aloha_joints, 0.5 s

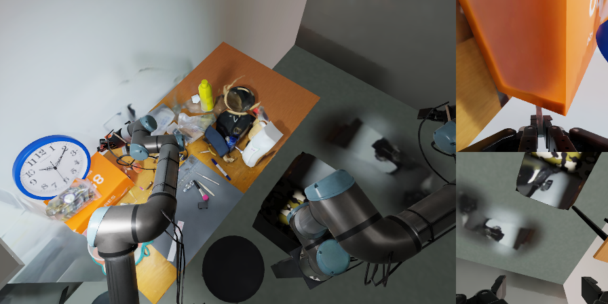R joints 2 -95 93 -106 -70 -41, 241 -821 413, 35 -28 -89, 68 73 4, 88. L joints 68 -32 58 -105 -31 -26, 865 344 83, 24 83 -50, -9 53 84, 10. Camera 95 60 1266, 38 -19 -91, -44 -90 0
[1.184, -0.560, 1.011, -1.840, -0.539, -0.447, 0.12, 0.037, -1.665, 1.621, -1.844, -1.226, -0.721, 1.00]

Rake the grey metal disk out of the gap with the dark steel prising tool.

[1.186, -0.579, 1.043, -1.929, -0.580, -0.492, 0.00, 0.037, -1.665, 1.621, -1.844, -1.226, -0.721, 1.00]
